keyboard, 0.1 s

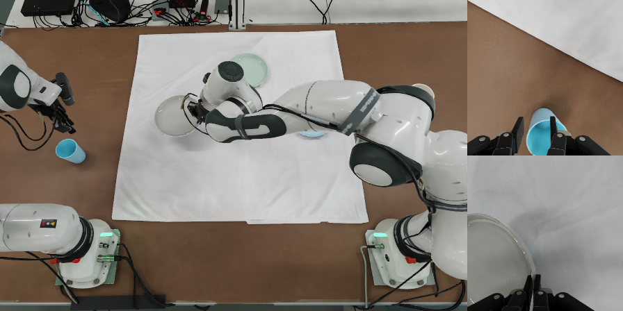R -145 919 515, -35 93 11, 86 37 -35, 7. L -591 858 462, 8 99 -11, 45 -13 -89, 35. Camera 1018, -2 93 38, 100 2 0

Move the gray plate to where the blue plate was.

R> a10 f7 s1 x7 L> a11 f6 s3 e1
